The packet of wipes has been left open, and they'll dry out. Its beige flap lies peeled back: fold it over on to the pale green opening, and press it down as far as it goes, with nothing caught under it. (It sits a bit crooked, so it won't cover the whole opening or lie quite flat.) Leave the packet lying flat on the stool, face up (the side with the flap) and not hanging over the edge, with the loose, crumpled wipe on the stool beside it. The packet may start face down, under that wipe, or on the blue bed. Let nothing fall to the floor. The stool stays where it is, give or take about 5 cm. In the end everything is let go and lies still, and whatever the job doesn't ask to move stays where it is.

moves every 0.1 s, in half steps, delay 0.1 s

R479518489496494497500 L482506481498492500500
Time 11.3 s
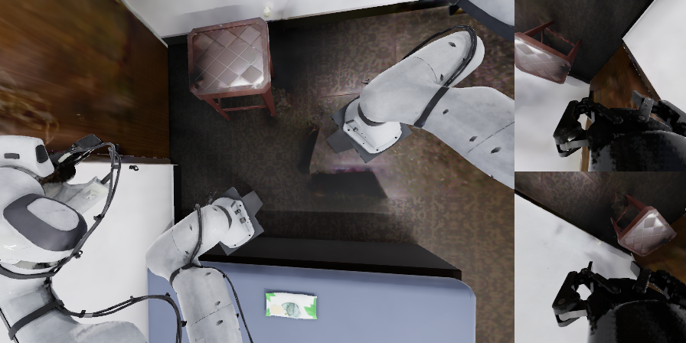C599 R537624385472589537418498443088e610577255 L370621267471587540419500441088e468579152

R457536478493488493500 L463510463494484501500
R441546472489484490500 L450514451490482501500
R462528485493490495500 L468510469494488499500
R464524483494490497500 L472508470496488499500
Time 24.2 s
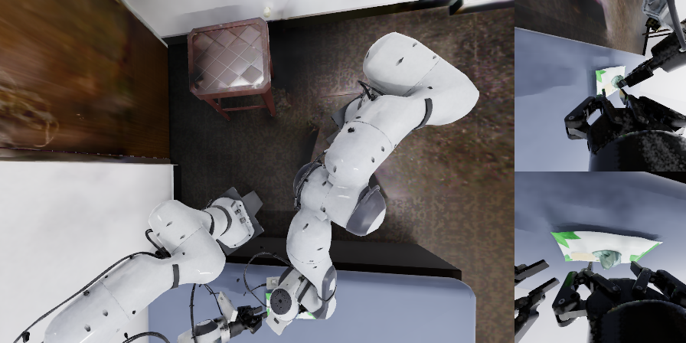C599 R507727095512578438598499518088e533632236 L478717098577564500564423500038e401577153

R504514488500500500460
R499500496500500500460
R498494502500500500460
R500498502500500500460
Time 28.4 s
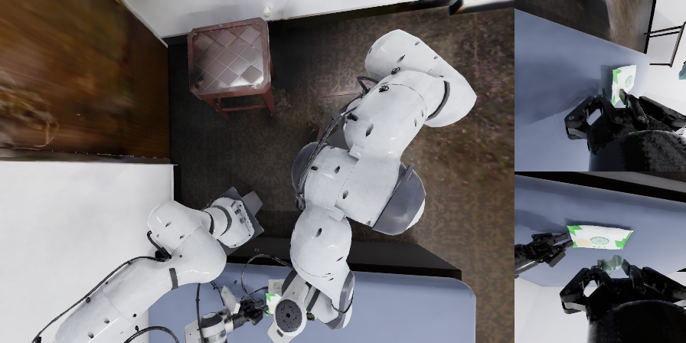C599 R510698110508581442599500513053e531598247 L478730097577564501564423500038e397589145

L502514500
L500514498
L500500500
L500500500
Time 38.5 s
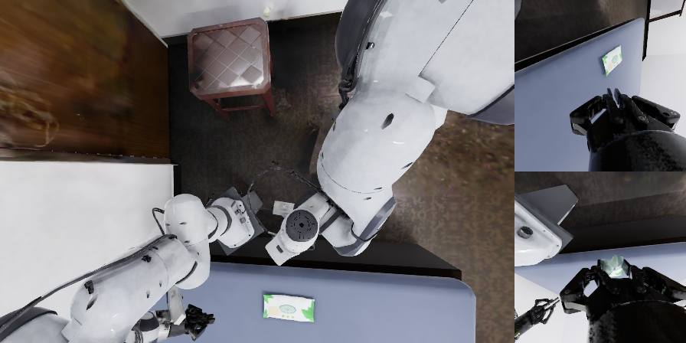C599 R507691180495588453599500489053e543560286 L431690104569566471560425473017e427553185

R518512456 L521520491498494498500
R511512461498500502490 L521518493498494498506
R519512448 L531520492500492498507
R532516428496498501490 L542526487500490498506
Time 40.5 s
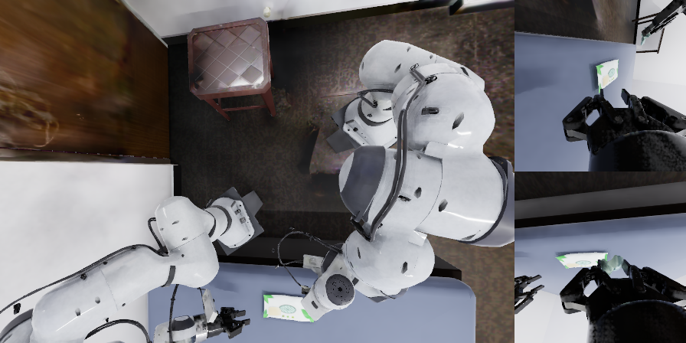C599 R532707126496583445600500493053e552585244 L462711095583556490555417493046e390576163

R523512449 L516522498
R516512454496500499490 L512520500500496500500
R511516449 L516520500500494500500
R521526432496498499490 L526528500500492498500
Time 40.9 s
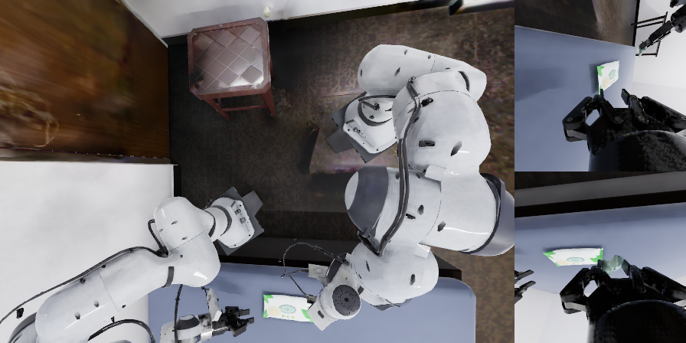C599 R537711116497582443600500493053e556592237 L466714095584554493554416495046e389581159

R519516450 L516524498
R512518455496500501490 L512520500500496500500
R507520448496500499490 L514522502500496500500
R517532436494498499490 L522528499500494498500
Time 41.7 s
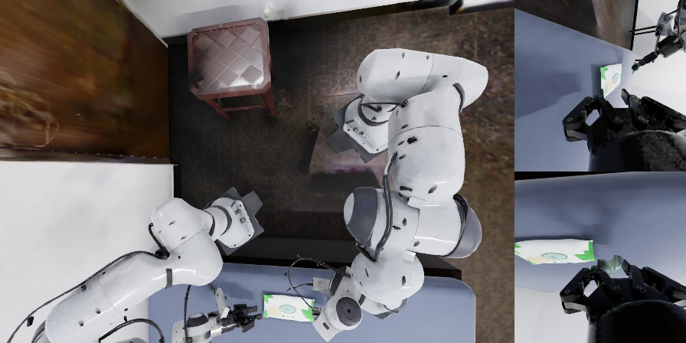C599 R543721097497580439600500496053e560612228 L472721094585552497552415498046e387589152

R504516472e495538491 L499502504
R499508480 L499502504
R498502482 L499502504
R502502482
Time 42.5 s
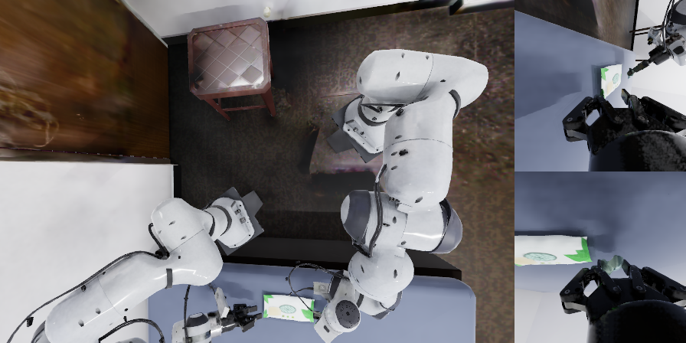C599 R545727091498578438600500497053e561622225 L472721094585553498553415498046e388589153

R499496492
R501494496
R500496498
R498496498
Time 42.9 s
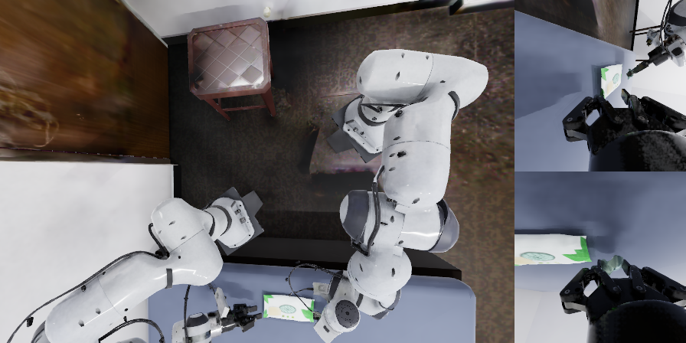C599 R545727090498578437600500497053e561623225 L472721094585553497553415498046e388589153

R498496498
hold
hold
hold
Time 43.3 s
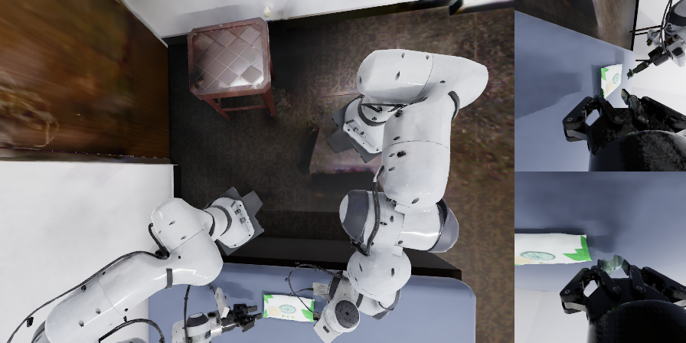C599 R545726090498578437600500497053e561624225 L472721094585553497553415498046e388590152

hold
R494518501 L506516501
R488538502 L512532500
R488546500 L520538499
R493536495 L521532495
R501516494 L519518496
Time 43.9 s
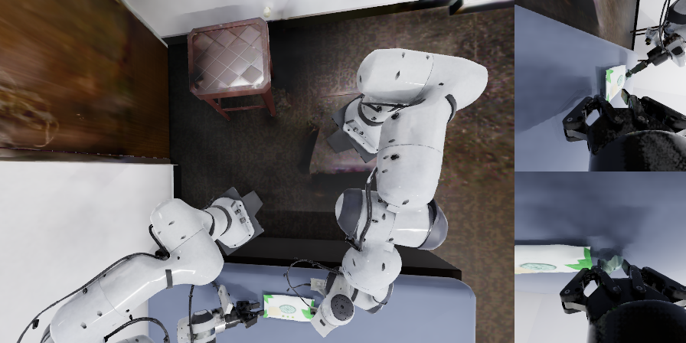C599 R542734090498578437600500497053e560629225 L475727095585553498553415498046e387594149

R501510496 L519512496
R500510498 L521508497
R500510498 L521504495
R500506498 L521500497
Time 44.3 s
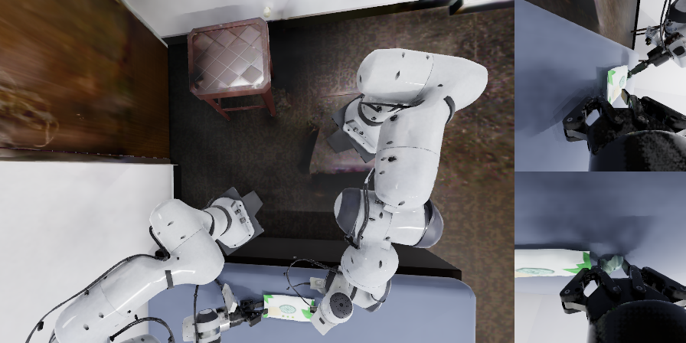C599 R542735090498578437600500497053e560631225 L479729094585553498553415498046e388597147

R502506500 L521500497
R502506500 L521500497
R502506500 L518502498
R502506502 L514500498
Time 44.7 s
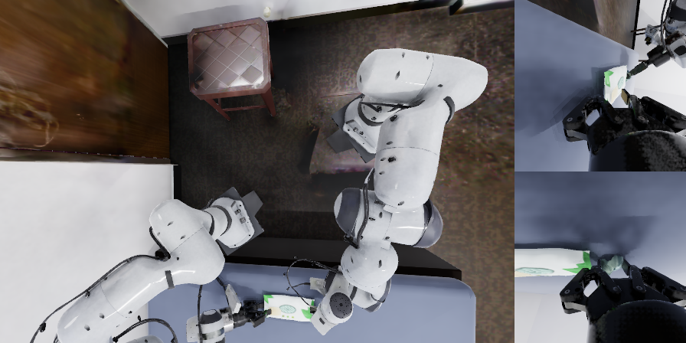C599 R542735090498578437600500497053e560632225 L482729094585553498553415498046e389598145

R502506502 L513500496
R502506502 L515500496
R502506502 L512500498
R500506502 L510500497
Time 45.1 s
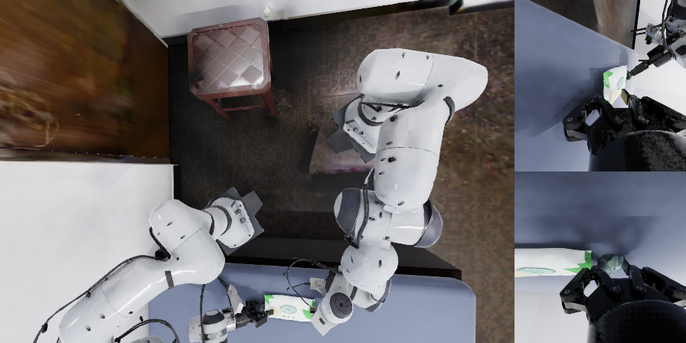C599 R543735090498578437600500497053e560632225 L484730094585553498553415498046e389598144

R500506502 L510496497
R500506502 L510496497
R500506502 L510498497
R500506502 L508498497500500498460
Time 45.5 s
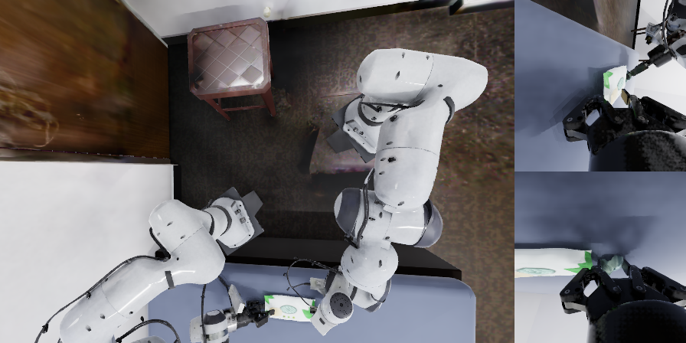C599 R543735090498578437600500497053e560632225 L485729094585553498553415498046e389599144

R500506502 L508498497500500498460
R500506502 L506498499500500498460
R500506502 L506498499500500498467
R500506502 L504498499500500500474
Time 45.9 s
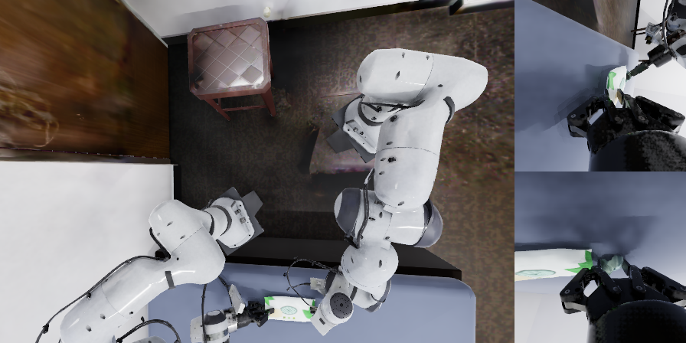C599 R543735090498578437600500497053e560632225 L485729094585553498553415498026e389599144

R500506502 L504500499500500500474
R499506504 L504500499500500500474e492508501
R497506504
R497506504
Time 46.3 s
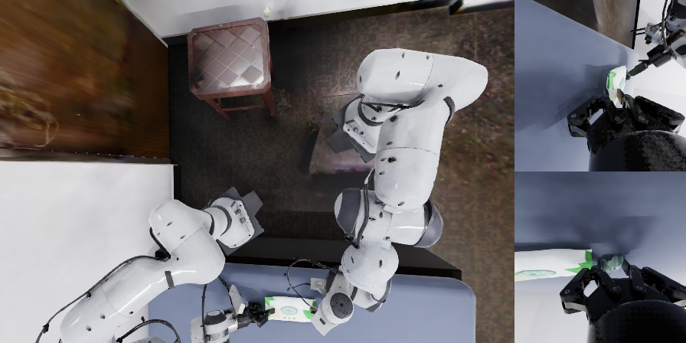C599 R543735089498577437600500497053e560632225 L486729094585553498553415498026e389599144

R496506503
R496506503
R496506503
R496506503
R496506503
R496506503
R496506503
R496506503
R496506503
R496506503
R496506503
R496506503
R496506503
R496506503
R496506503
R503474510 L500470500
R508444515 L500440500
R506414543504502501490 L492402501499502504490
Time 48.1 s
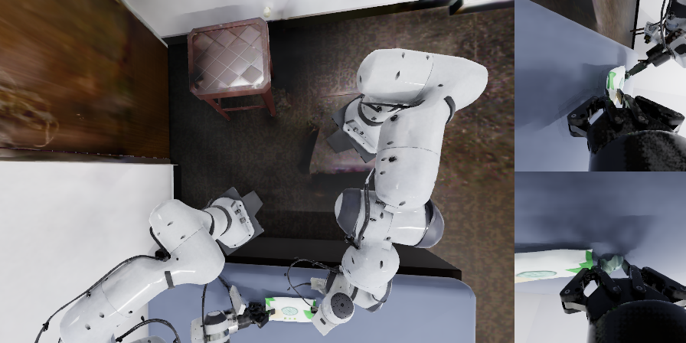C599 R544732091498578437600500497053e560625226 L487724093585553498553415498022e390594147

R501410567506504499490 L481386504499506506479
R494420586508504501490 L469378506499508504481
R494426586506504501490 L459382507501508506482
R488430587506504501490 L439394504501516506482
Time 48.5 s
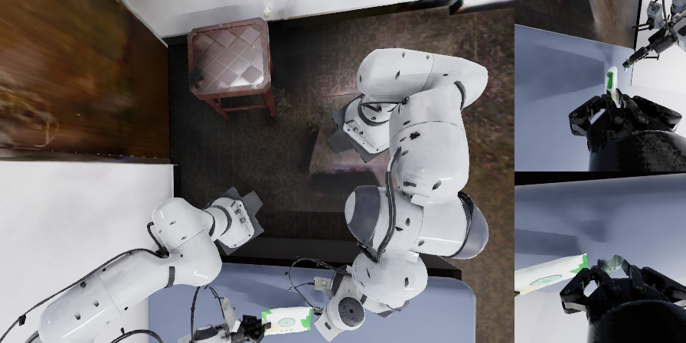C599 R544715105497581441600500495053e559602232 L481702093581558494558419495018e399573162

R482432592504502501490 L429402505501524508482
R477446582504502501490 L430426509501522506490
R479458566504502499490 L440442510501516504490
R483466554504500499490 L461456503502512502490
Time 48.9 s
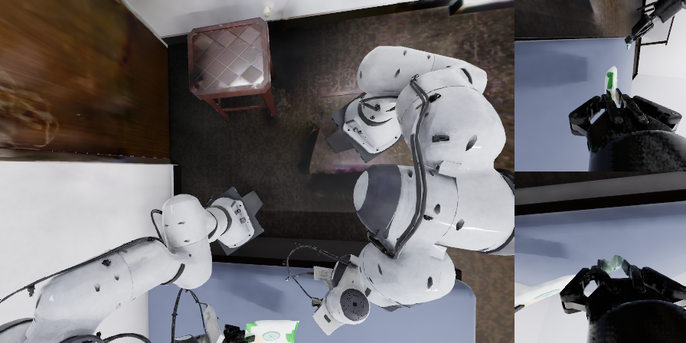C599 R540705121496583444600500493053e558585241 L468686094576563483561422486018e413557181

R490478533 L467470504500510502490e494490548
R491484519 L477476503500506500490e440502538
R490484527502500500490 L484482500
R479472550504502501490 L497498504
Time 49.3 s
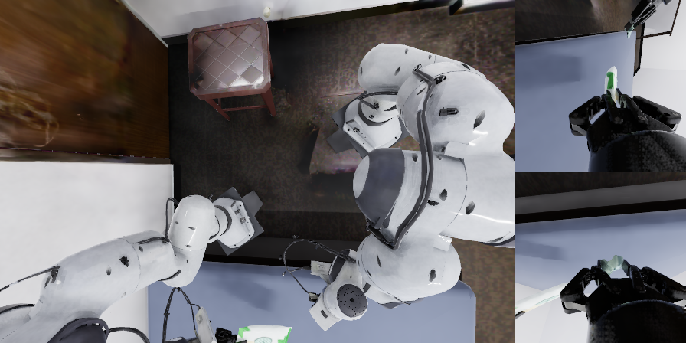C599 R538702127497584446600499493053e556579247 L462681094574564478561423482018e416554188

R469464562 L506504503
R484472540502500500490
R490484529502500500490 L494494497
R488486527 L498496500
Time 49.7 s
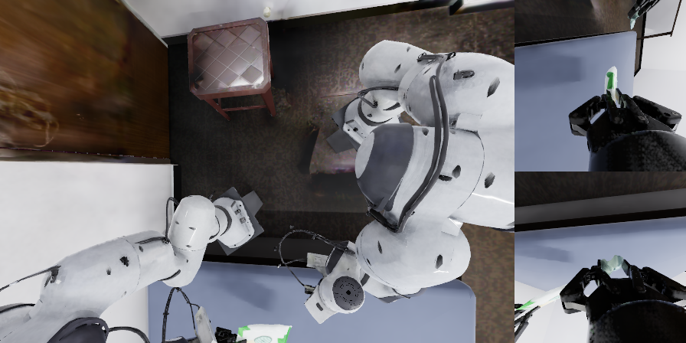C599 R534698136496585448600500492053e555573253 L463682094573565480562424482018e416554188

R484480532502500500490
R488482527
R494486517
R494490513
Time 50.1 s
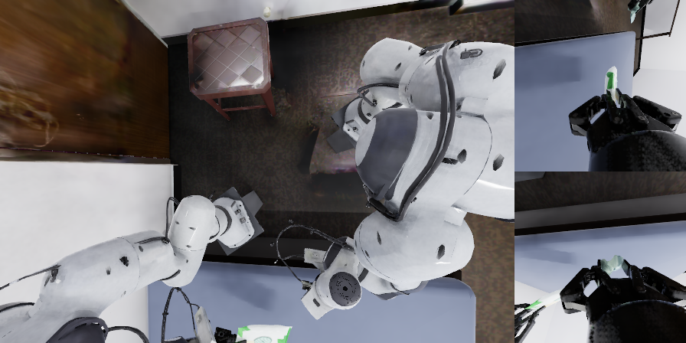C599 R531696141497586449600499492053e554571256 L463682094574564480562423482018e416554188

R492488515502500500490
R492488515
R494486513
R492490515
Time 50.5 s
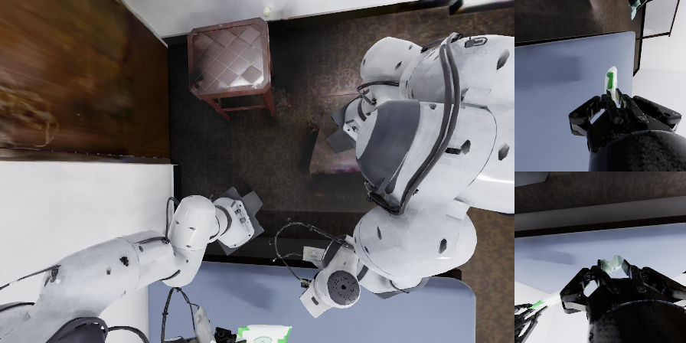C599 R530695144497587450600499492053e554570258 L463682094574564480562423482018e416554188

R495492509
R497492504
R500492500
R500494500
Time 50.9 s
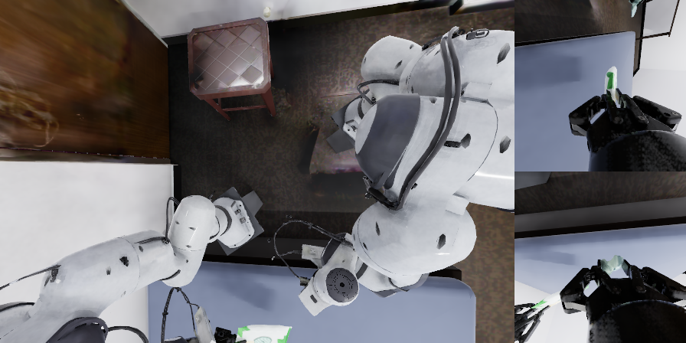C599 R530694145497587450600499492053e553569259 L463682094574564480562423482018e416554188

R498494500
R498496502
hold
hold
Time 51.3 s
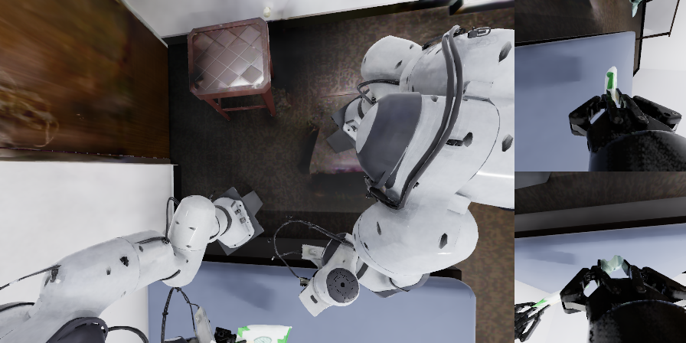C599 R529694145496587450600500492053e553568260 L463682094574564480562423482018e415554189

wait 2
R490498527502502500490 L471492504500506502490
R479498554502504500490 L443484506501510504490
R470496573502506500490 L426476512501512506490
R481498550 L450482509501508504490
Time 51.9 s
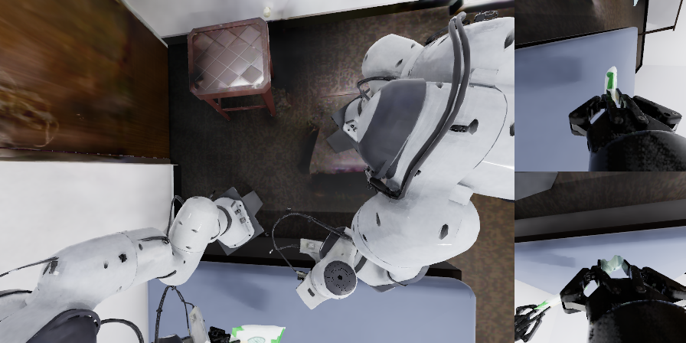C599 R526693152495587451599500490053e553566263 L455680095572566476562425479018e412554193

R486500545502502500490 L458488513501508506490
R483498552502504500490 L450488513503510506490
R472496571502506500490 L429478517501514506490
R483496550 L449480515500508502490
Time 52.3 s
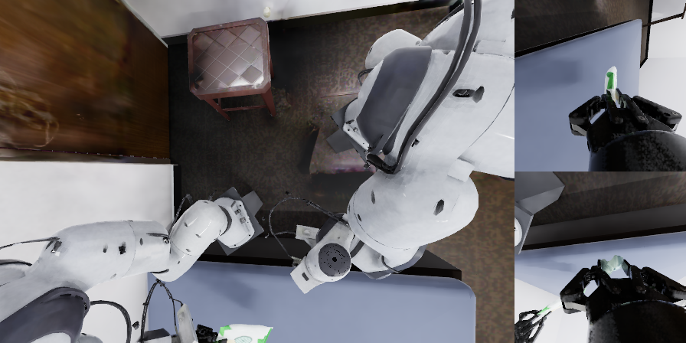C599 R521693166493588453599500486053e551563271 L441677097566569471563428472018e407555204

R486498545 L457484518501508504490
R483498552500504498490 L449486519503510506490
R472498573502506500490 L430480523503514506490
R483498548 L453482520500510502490
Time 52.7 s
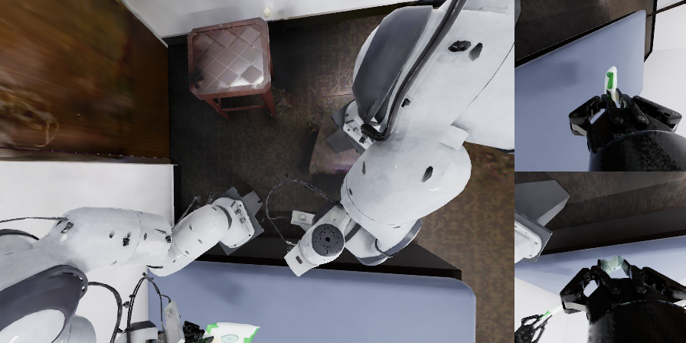C599 R516693177492588454599500483053e549560278 L430674101562571467562430466018e407556214

R488496541500502498490 L459486521501508504490
R481498552502504498490 L452486524503512506490
R470498573 L432480529503514506490
R486498547502502500490 L454480524500510502490
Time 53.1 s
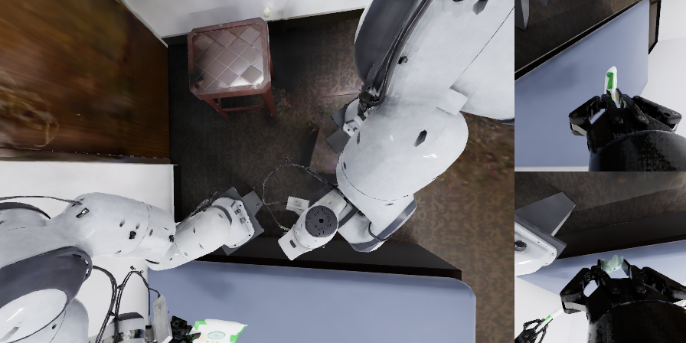C599 R512693189491589455598500481053e549558286 L419671106557574463561432459018e409557223

R486496543500504498490 L460486525501508504490
R479496552 L454488526503512506490
R470496571502504500490 L435482536501516506490
R482498546 L456482528500510502490
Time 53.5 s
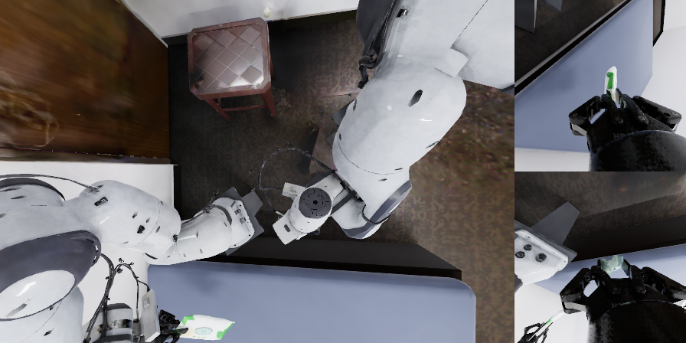C599 R507692200490589456598500478053e549556294 L408669111552575460559434453018e413559231

R485496538502502498490 L462486529502510502490
R477496547 L456488530503512504490
R463496568502504500490 L438484542501516504490
R478496543 L459486533500510502490
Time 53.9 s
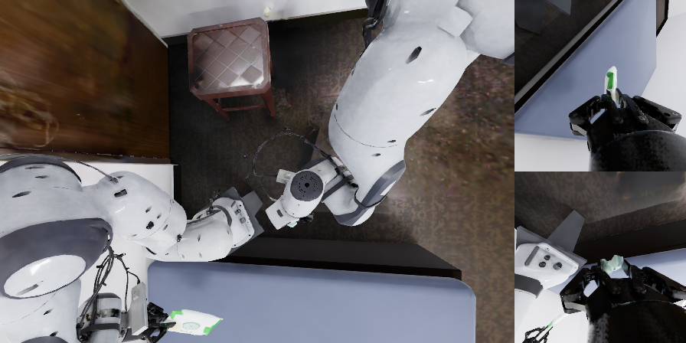C599 R502692211489590458597500476053e550555301 L398666118547577456555436447018e418560238

R483494538500502498490 L465488532501510504490
R475494547502504498490 L459488537503512504490
R465496566 L443484551501516504490
R480496544 L462486539500510502490
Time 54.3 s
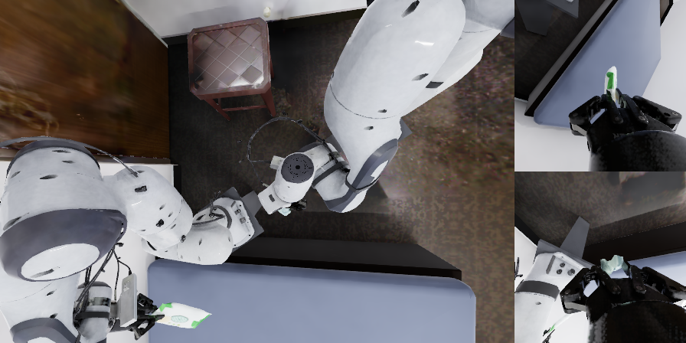C599 R496692222489591460596500474053e551555309 L389664126542578454551437441018e424562243

R484494540500502498490 L469488536501510504490
R477494549 L464488542503514504490
R469494566502504500490 L452484556501516504490
R480494544 L470486542500510502490
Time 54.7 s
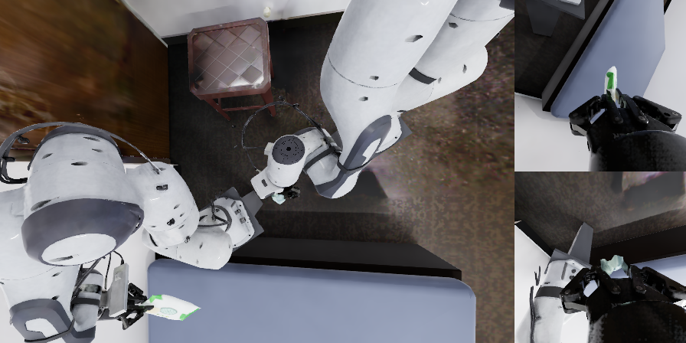C599 R491691233488591461596500471053e554555316 L381662136537579451546439436018e431564248

R486494543502502498490 L473490539502510502490
R481496550 L468490546504514503490
R473494569502504500490 L457484565503516504490
R482494546 L474486547501510504490
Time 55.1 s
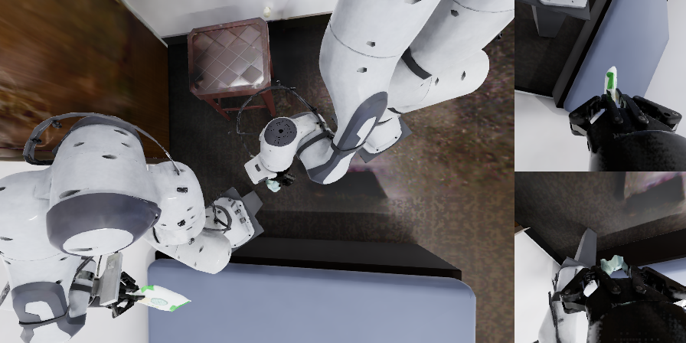C599 R487690244488592463595500469053e557555322 L374660146532580449540440431018e439566251

R488496543500502500490 L478488541502512502490
R483496552 L475490549502516502490
R476494571502502498490 L466484570501518504490
R485494548 L479486552501512504490
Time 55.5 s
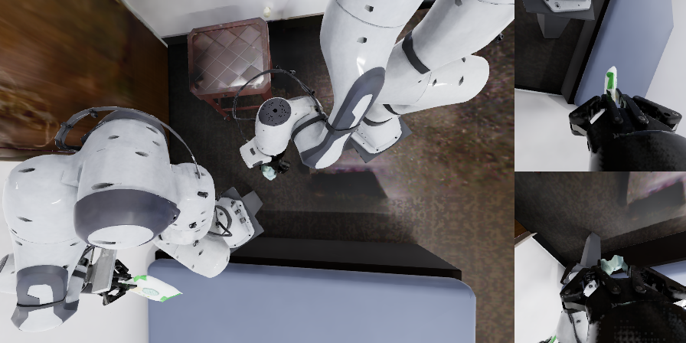C599 R484690256488592463595500468053e560556328 L368658157525581447533441427018e447569253

R486496545502502500490 L484492544504512503490
R483498554 L479492550504514503490e535520511
R478496572e523512541 L474488571502518502490e551524509
R485494548e517514541 L485488554500514502490
